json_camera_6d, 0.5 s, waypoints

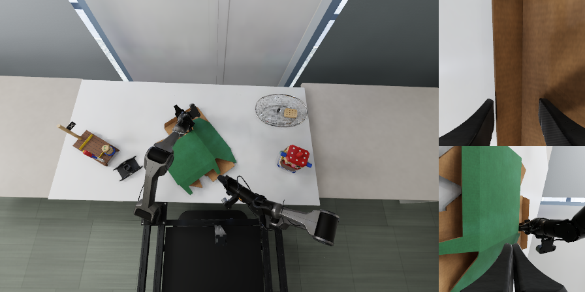R 4 151 947, -72 -41 56, -29 -56 -77, 0. L -219 -172 1184, -27 -25 93, 47 81 35, 42. Camera 1108, 3 -32 -95
{"right": {"position": [0.004, 0.151, 0.947], "rotation": [-0.636, 0.717, -0.287, -0.287, -0.564, -0.774], "gripper": 0.000}, "left": {"position": [-0.219, -0.172, 1.184], "rotation": [0.842, -0.529, 0.106, 0.465, 0.812, 0.353], "gripper": 0.042}}

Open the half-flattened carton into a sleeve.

{"right": {"position": [0.001, 0.156, 0.946], "rotation": [-0.623, 0.733, -0.272, -0.303, -0.547, -0.780], "gripper": 0.000}, "left": {"position": [-0.218, -0.174, 1.181], "rotation": [0.841, -0.532, 0.098, 0.470, 0.808, 0.356], "gripper": 0.042}}
